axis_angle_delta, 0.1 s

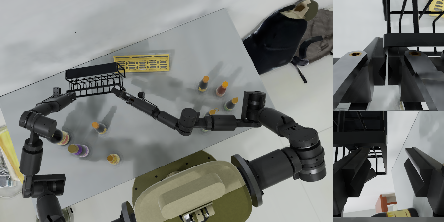R 502 97 158, 78 58 -22, -14 -18 -97, 39. L 567 277 169, 36 -32 -88, -29 -93 22, 2. Camera 121 34 1503, 17 -7 -98, -39 -92 0

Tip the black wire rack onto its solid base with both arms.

right position: 0.2 0.1 0.0; gripper: 4.0
left position: 0.1 -0.4 0.5; rotation: 0.43 -0.81 0.40 0.5; gripper: 0.0
